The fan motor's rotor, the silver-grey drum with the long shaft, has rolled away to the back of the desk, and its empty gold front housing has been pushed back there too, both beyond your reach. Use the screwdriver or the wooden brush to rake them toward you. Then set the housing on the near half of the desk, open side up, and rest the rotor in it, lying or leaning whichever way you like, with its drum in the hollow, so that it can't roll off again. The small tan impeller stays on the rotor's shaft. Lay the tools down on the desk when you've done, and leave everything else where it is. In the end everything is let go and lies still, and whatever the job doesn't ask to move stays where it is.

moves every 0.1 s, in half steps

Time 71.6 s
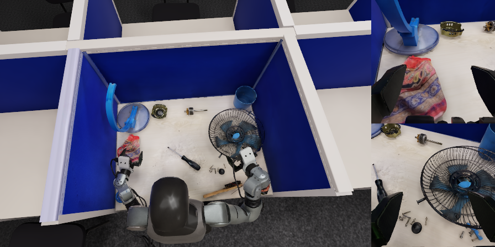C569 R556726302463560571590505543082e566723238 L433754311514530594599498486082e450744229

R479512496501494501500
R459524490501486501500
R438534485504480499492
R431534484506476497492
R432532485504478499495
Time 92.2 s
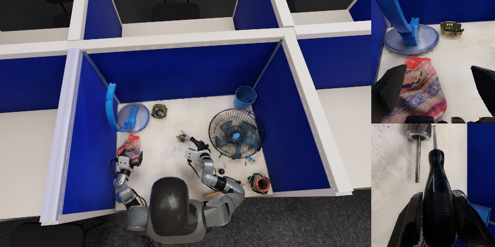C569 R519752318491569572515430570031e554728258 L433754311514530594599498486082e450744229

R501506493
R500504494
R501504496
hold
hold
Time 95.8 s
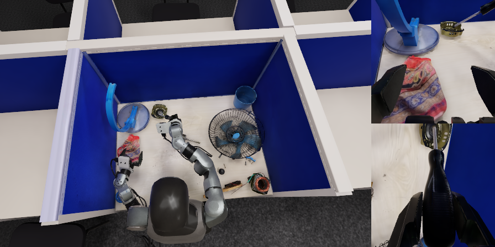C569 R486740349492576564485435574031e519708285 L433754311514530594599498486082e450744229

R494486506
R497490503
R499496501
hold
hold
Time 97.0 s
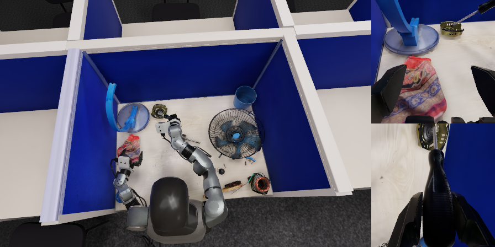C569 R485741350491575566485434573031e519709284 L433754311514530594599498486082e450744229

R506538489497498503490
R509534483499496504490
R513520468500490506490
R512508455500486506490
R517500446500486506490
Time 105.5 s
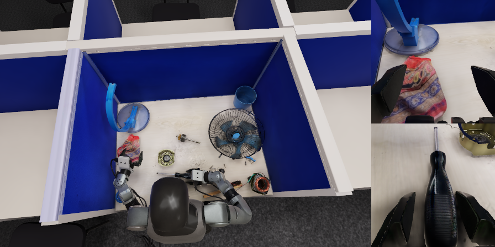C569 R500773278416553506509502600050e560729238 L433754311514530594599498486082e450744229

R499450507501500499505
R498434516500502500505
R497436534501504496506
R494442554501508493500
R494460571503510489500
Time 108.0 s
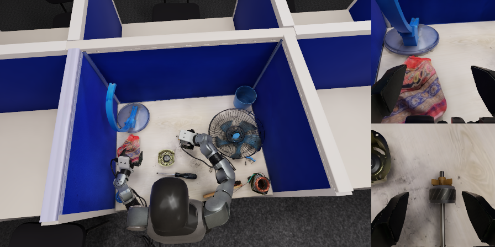C569 R496761327442578523528492596067e544720275 L433754311514530594599498486082e450744229

R501490521506502497500
R500490517
R499488513
R500488511
R500486511
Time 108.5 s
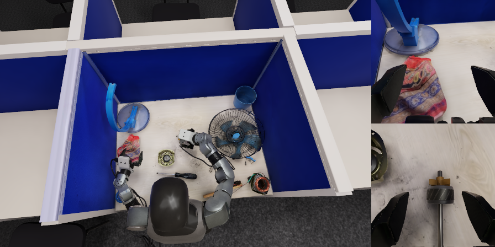C569 R496762328443579524528492596067e543720276 L433754311514530594599498486082e450744229

R500486511
R500488511
R500490508
R501494504
hold
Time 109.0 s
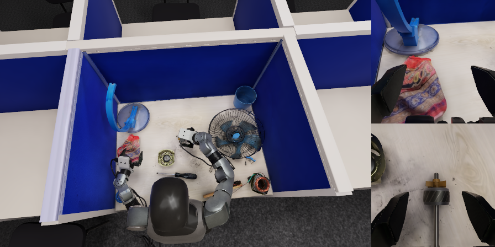C569 R496760329443578525528490595067e543720277 L433754311514530594599498486082e450744229

hold
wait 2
R499512504
R496524507500502500500
R496536510500504500495
R497538508500504500495
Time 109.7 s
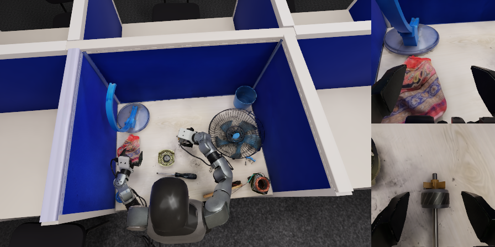C569 R495764330443578526530490595064e541720277 L433754311514530594599498486082e450744229

R497536506
R500532503
R499528501
R499522501
R497520500
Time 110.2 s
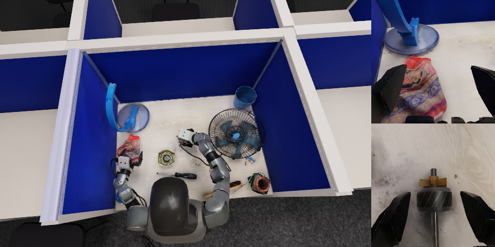C569 R495769331443578527531490594062e538721277 L433754311514530594599498486082e450744229

R499514499
R496514499
R497516500
R499518499
R499512499500498497460
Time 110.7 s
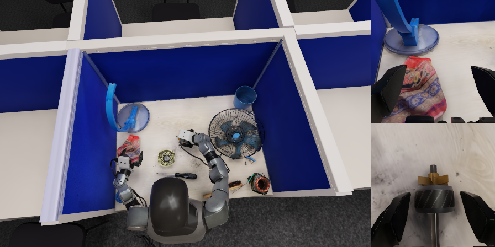C569 R495772332443578527531490594055e537722277 L433754311514530594599498486082e450744229

R497506497499498499460
R497504497499500499460
R497504497499500499460
R497504497500500500460
R497504497500498500460
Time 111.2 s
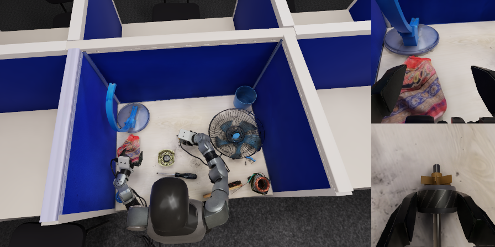C569 R495772332443578527531490594044e537722277 L433754311514530594599498486082e450744229

R497502497
R499504496
R499504496
R500502497
R500502497
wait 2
R499486496
R497470494
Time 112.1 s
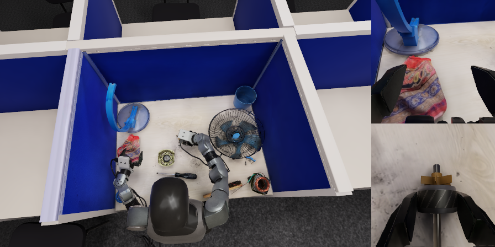C569 R495772331444579526531490595044e537722277 L433754311514530594599498486082e450744229

R485452482497496500490
R466434474500492503490
R451438459500486506490
R445452447497484506490
R449462452496484507490
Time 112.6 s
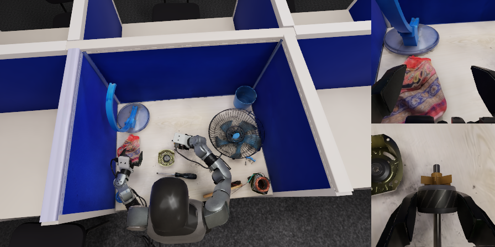C569 R488764322443580518524495597044e540722276 L433754311514530594599498486082e450744229

R449468452496484507490
R447474449496484507490
R448478450497484506490
R456482459499486504490
R465488467499488504490
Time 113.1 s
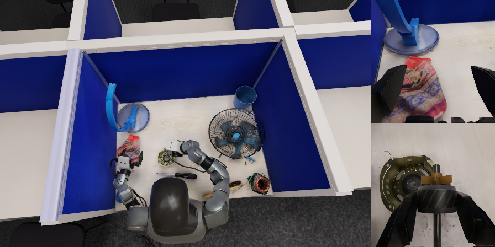C569 R479762311440580508513500599044e538723275 L433754311514530594599498486082e450744229

R468490473500490506490
R473490479500492506490
R479490484501494504490
R482488490501496504490
R483488491501496504490
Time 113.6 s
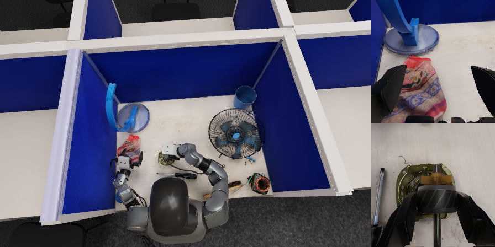C569 R475762306440580503508502600044e536724275 L433754311514530594599498486082e450744229

R484490493501496504490
R484490493503496506490
R482490493503496506490
R483488494503496506490
R487488499503498506490
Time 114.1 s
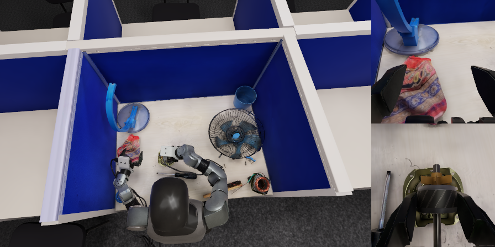C569 R473763303439580501506503600044e535725275 L433754311514530594599498486082e450744229

R490488501503498506490
R493488504
R493488504
R491486506
R491488506
R493488504
R496490504
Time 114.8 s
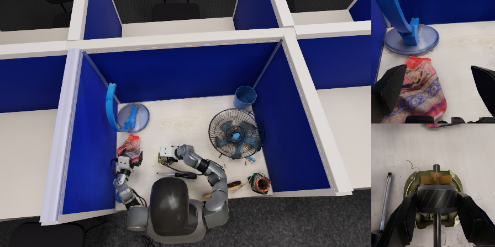C569 R473762303438579501506503600044e535725275 L433754311514530594599498486082e450744229

R497492503
R497494503
hold
hold
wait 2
R501510499
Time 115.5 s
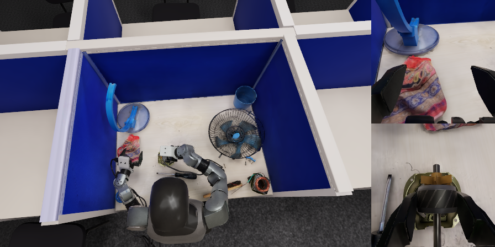C569 R472761303438578502505502600044e535725275 L433754311514530594599498486082e450744229

R500520497
R503528497
R506532497
R506528494
R506522497
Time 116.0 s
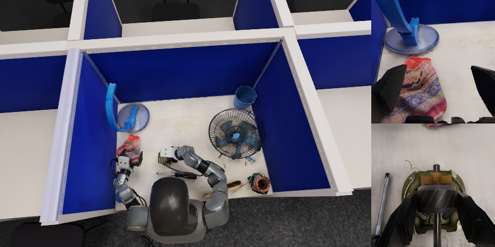C569 R472765303437577501506503600044e535726273 L433754311514530594599498486082e450744229

R504520499
R504522499
R506524497
R507522499
R504520499
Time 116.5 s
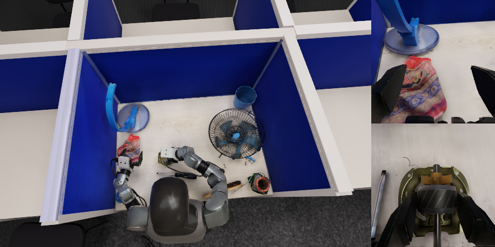C569 R472767303437577502506503600044e535727272 L433754311514530594599498486082e450744229

R504516499
R503512497
R506510497
R506510497
R506510497
R506510497
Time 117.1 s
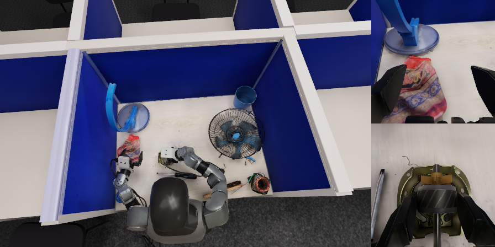C569 R472768303437578501506503600044e535728272 L433754311514530594599498486082e450744229

R504508499
R501504499
hold
hold
hold
R500500500500500500514
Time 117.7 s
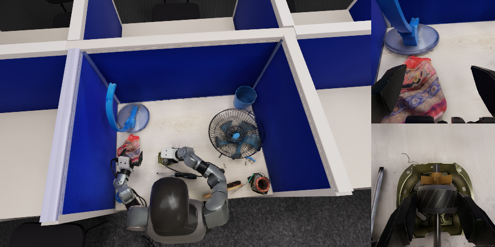C569 R473769303438578502506502600045e535728272 L433754311514530594599498486082e450744229

R500500500500500500511
R500500500500500500509
hold
hold
hold
R501490501
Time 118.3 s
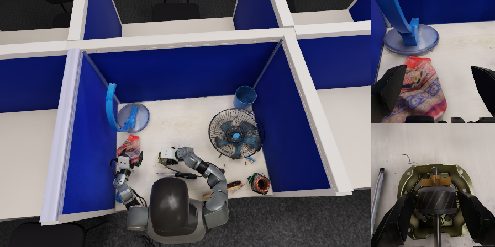C569 R472769303437578501505502600055e535727272 L433754311514530594599498486082e450744229

R500478500
R504460501
R507448501
R524440507499504504500
R538438510499508507500
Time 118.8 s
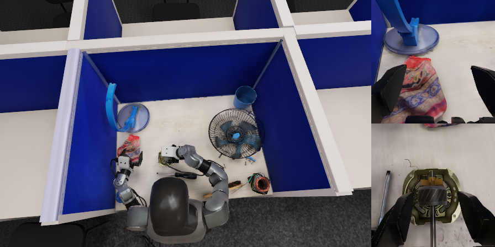C569 R475760304438578504507500600055e538725274 L433754311514530594599498486082e450744229

R564436519499512510500
R578438519499514513500
R572444519499512513500
R558450516499510513500
R530468510499506510500
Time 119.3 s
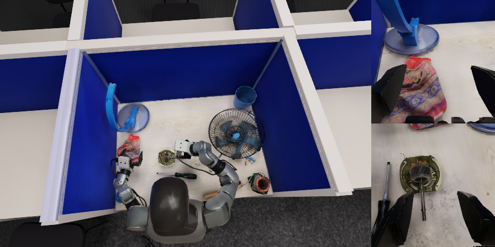C569 R490749308433574509515501599055e549722272 L433754311514530594599498486082e450744229

R513484504500502506500
R503494500
hold
hold
hold
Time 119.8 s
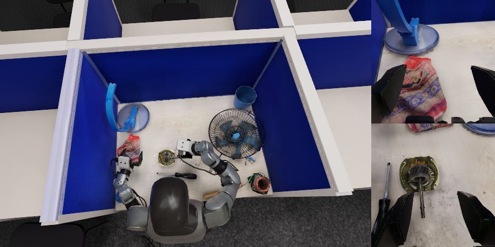C569 R490748308432573510515501599055e550722271 L433754311514530594599498486082e450744229

hold
hold
hold
hold
hold
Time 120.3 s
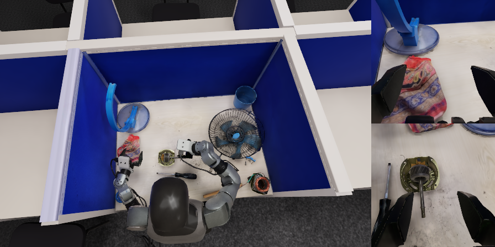C569 R491747308432573510516501599055e550722271 L433754311514530594599498486082e450744229

hold
hold
hold
hold
hold
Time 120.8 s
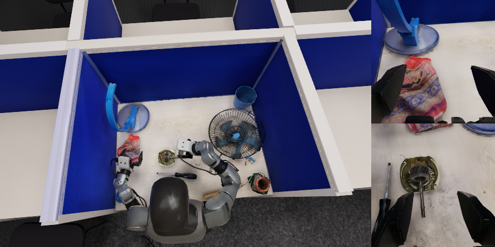C569 R491748308432573510516501599055e550722271 L433754311514530594599498486082e450744229

hold
hold
hold
hold
hold
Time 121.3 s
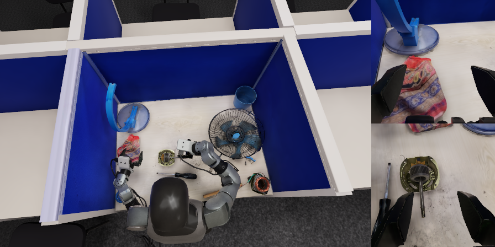C569 R491748308432573510516501599055e550722271 L433754311514530594599498486082e450744229

done
